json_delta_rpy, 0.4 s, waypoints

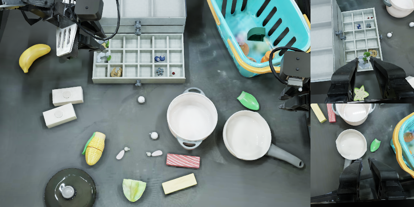R 23 -273 146, 7 45 -89, 99 -16 0, 11. L 188 116 107, 1 -64 -77, -100 4 -5, 24. Camera -254 -2 850, 36 -1 -93, 0 -100 1

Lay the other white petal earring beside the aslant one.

{"right": {"position": {"x": 0.0, "y": -0.1, "z": -0.1}, "rotation": {"roll": -0.1, "pitch": 0.0, "yaw": 0.0}, "grip": 0.16}, "left": {"position": {"x": 6.8, "y": 4.7, "z": -35.1}, "rotation": {"roll": 0.1, "pitch": 2.9, "yaw": 2.8}, "grip": 0.00}}
